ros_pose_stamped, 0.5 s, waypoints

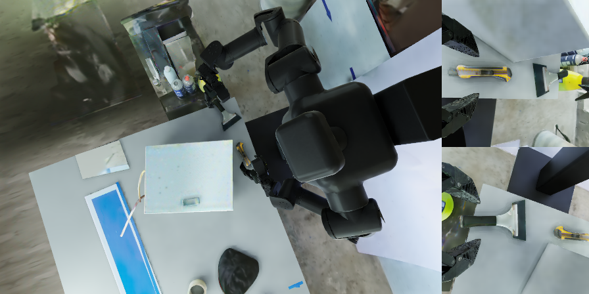R 184 -358 84, -9 33 -94, 96 28 1, 68. L 142 -24 62, 8 -61 -79, -99 -13 0, 69. Camera 298 -33 1345, -3 -8 -100, -94 35 0
right_pose: {position: {x: 0.1839, y: -0.3585, z: 0.0841}, orientation: {x: -0.590, y: -0.789, z: -0.105, w: 0.135}}
right_gripper: {position: 0.0682}
left_pose: {position: {x: 0.1416, y: -0.0240, z: 0.0616}, orientation: {x: 0.710, y: -0.624, z: 0.244, w: 0.216}}
left_gripper: {position: 0.0694}

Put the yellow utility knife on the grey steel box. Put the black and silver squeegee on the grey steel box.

right_pose: {position: {x: 0.1765, y: -0.3349, z: 0.0270}, orientation: {x: -0.590, y: -0.788, z: -0.106, w: 0.136}}
right_gripper: {position: 0.0680}
left_pose: {position: {x: 0.1471, y: -0.0582, z: 0.0151}, orientation: {x: 0.710, y: -0.623, z: 0.246, w: 0.216}}
left_gripper: {position: 0.0687}
